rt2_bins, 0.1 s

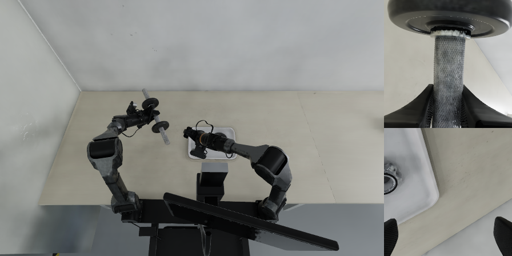R 339 20 124, 55 34 -76, 13 87 48, 96. L 450 223 150, 60 -58 -56, 22 -55 81, 24. Camera -160 38 1046, 51 0 -86, 0 -100 1

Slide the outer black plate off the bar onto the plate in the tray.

0 128 135 134 140 125 135 0 128 128 128 128 128 128 255
